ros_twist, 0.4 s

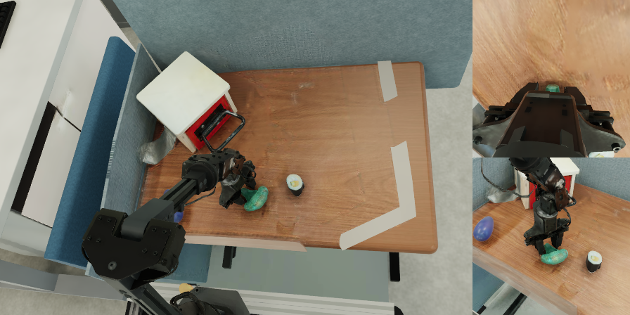R 270 -22 17, -1 0 -100, 91 -41 -1, 28. Camera 15 -248 765, 38 30 -87, 17 -95 -25

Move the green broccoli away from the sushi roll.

twist: {linear: {x: -0.020, y: 0.024, z: 0.056}, angular: {x: 0.00, y: 0.01, z: 0.01}}
gripper: {position: 0.004}
